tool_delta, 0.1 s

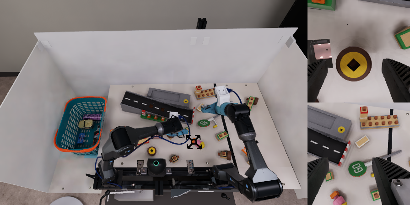R 283 753 481, -9 78 62, 99 -1 15, 66. L 84 952 417, 1 96 27, 100 2 -10, 81. Camera 1006, -2 83 56, 100 2 0

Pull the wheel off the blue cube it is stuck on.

R500500500500500500501 L499500506500500500499
